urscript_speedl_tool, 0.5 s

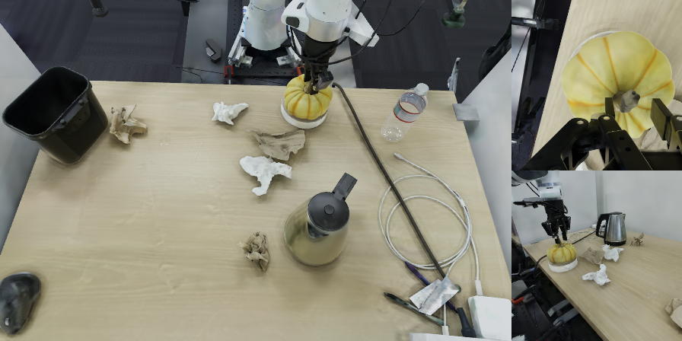R 145 644 569, 1 100 -1, 28 -1 -96, 40. Camera 766, 1 89 45, 100 -1 0

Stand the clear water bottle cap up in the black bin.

speedl(in_tool([0.027, 0.017, -0.150, 0.00, -0.01, 0.00]), a=5)
rq_move(133)
